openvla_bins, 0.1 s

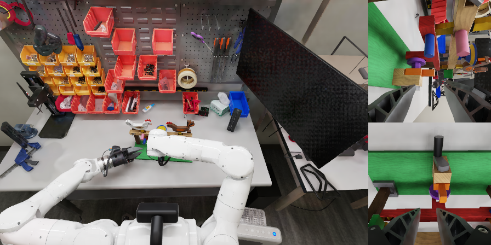R -105 120 1036, 0 15 99, -100 -6 1, 20. L -239 161 1047, 87 -27 41, 16 -63 -76, 36. Camera 1046, 3 -62 -78

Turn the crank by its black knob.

138 122 122 128 128 128 66 132 133 125 127 121 134 115
